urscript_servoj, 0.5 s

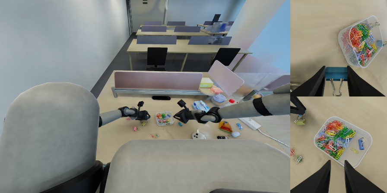R joints -66 52 -113 -89 76 -12 -9, 412 -168 134, 40 56 -73, 68 -71 -18, 20. L joints -24 42 -58 -92 80 25 -1, 446 36 70, 29 -66 -69, -29 -75 59, 32. Torso joints 698. Base. Camera 63 60 689, 71 0 -71, 0 -100 0
servoj([-1.1604, 0.9047, -1.9683, -1.5567, 1.3251, -0.2107, -0.1573]) # right
rq_move(198) # right
servoj([-0.4122, 0.7299, -1.0066, -1.6109, 1.3902, 0.4288, -0.0094]) # left
rq_move(166) # left
set_torso([0.698])
set_base([0.000, 0.000, 0.0000])

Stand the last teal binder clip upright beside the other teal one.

servoj([-1.0464, 0.9300, -1.9342, -1.5429, 1.2382, -0.4920, -0.2532]) # right
rq_move(183) # right
servoj([-0.2542, 0.7508, -0.9205, -1.7071, 1.6061, 0.2820, 0.0463]) # left
rq_move(180) # left
set_base([0.000, 0.000, -0.0007])
